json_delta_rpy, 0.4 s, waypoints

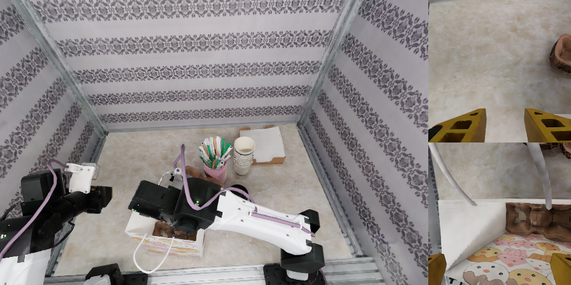R 148 91 304, 37 37 -85, -14 -88 -45, 82. L 222 296 297, 70 -10 -71, -14 -99 0, 30. Camera -65 -38 849, 63 -2 -77, -5 -100 -2

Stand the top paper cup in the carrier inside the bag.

{"right": {"position": {"x": 23.2, "y": -46.1, "z": 60.7}, "rotation": {"roll": 4.7, "pitch": -4.3, "yaw": 2.9}, "grip": 0.96}, "left": {"position": {"x": -2.7, "y": -3.7, "z": 3.7}, "rotation": {"roll": 0.4, "pitch": 0.9, "yaw": 0.3}}}
